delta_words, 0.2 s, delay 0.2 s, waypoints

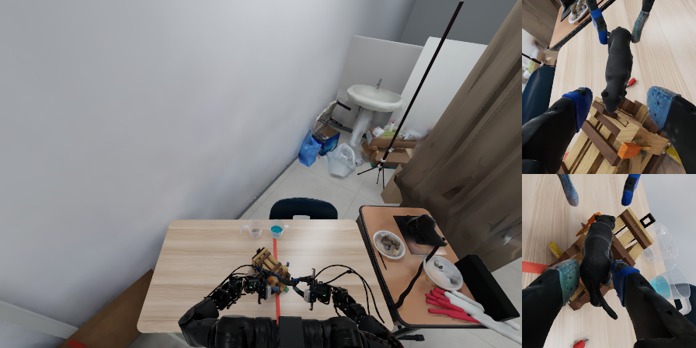R 155 1041 343, -87 34 36, 9 -61 79, 25. L 81 1035 349, 93 33 18, -8 63 -77, 45. Camera 1221, 0 71 71, 100 -1 0

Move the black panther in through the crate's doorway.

R left 1 tipaway 0 close 25 L left 15 up 4 near 4 tipaway 0 open 1
